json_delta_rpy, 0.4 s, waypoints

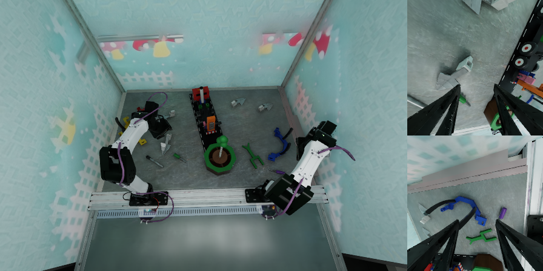R 175 -464 170, 23 -21 -95, -96 11 -26, 61. L 342 214 110, 25 -28 -93, 49 -79 37, 55. Camera -148 6 953, 48 0 -88, -2 -100 -1

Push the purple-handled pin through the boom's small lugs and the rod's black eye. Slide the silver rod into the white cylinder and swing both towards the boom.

{"right": {"position": {"x": -50.9, "y": 10.0, "z": -56.9}, "rotation": {"roll": 16.5, "pitch": 8.8, "yaw": -7.5}}, "left": {"position": {"x": -70.8, "y": 34.3, "z": 0.1}, "rotation": {"roll": 7.9, "pitch": 5.8, "yaw": 13.4}, "grip": 0.65}}
